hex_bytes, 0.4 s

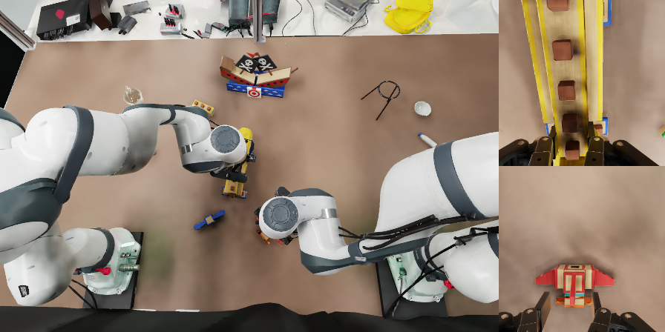R 41 847 61, 0 100 -1, 71 0 -71, 49. L -75 874 323, 1 98 22, -98 -3 22, 32. Camera 946, -4 95 32, 100 4 0

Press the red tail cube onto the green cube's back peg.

8008008008008008006F67F87FC800800800800FF7
